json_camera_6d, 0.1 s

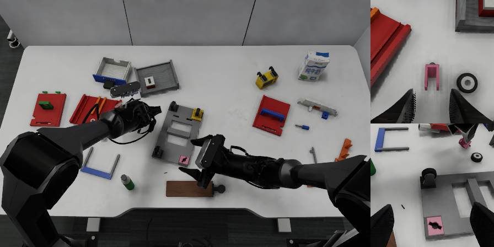R 12 88 786, -78 -10 61, 38 -86 35, 75. L -151 -23 880, -15 -2 99, 95 -27 14, 32. Camera 840, 0 -43 -90
{"right": {"position": [0.012, 0.088, 0.786], "rotation": [-0.490, -0.504, -0.711, 0.381, -0.858, 0.346], "gripper": 0.075}, "left": {"position": [-0.151, -0.023, 0.880], "rotation": [-0.264, -0.963, -0.058, 0.952, -0.270, 0.144], "gripper": 0.032}}

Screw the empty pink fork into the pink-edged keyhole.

{"right": {"position": [0.012, 0.088, 0.786], "rotation": [-0.490, -0.504, -0.711, 0.381, -0.858, 0.346], "gripper": 0.075}, "left": {"position": [-0.151, -0.024, 0.886], "rotation": [-0.268, -0.962, -0.062, 0.952, -0.274, 0.137], "gripper": 0.032}}
